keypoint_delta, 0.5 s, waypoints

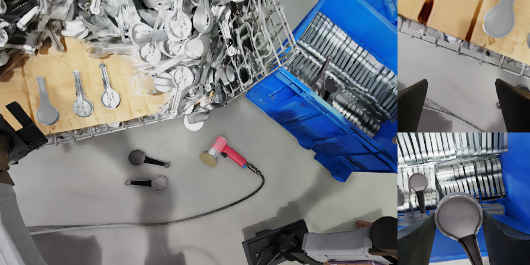R 671 484 188, 49 71 51, 73 -1 -68, 56. L -305 623 75, -30 86 41, 81 1 58, 87. Camera 873, 19 97 18, 98 -19 0

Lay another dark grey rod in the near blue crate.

R552555545531507463466511515 L500500499504501504496500500
